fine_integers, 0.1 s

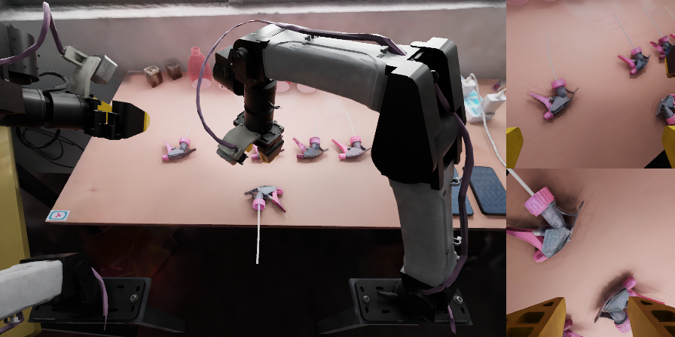R 291 -14 112, -3 2 -100, 64 77 0, 43. L 289 239 221, 57 -53 -63, -49 -83 27, 94. Camera -80 -6 558, 59 0 -81, 0 -100 0
29090,-1410,11249,-10487,-29243,-123,4277,28939,23910,22102,24340,-4988,10157,9387

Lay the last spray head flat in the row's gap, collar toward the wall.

25624,-848,11277,-5420,-30864,1230,4308,28501,26901,19902,27028,-4076,8238,9440
